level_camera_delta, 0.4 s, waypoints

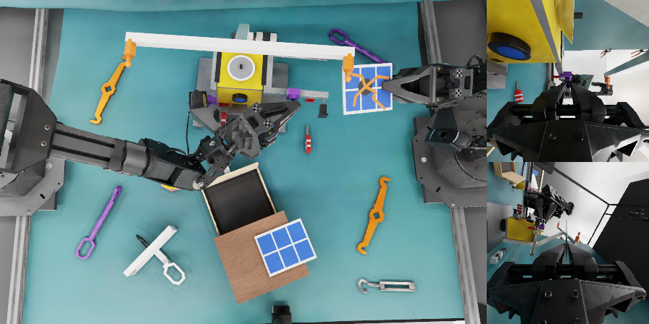R 242 568 239, -95 -26 -18, 31 -89 -33, 3. L 87 617 221, 81 0 59, 1 -100 -1, 8. Camera 778, 0 98 20, 100 0 0

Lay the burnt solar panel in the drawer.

R466504452506475493497 L497515500500499504492
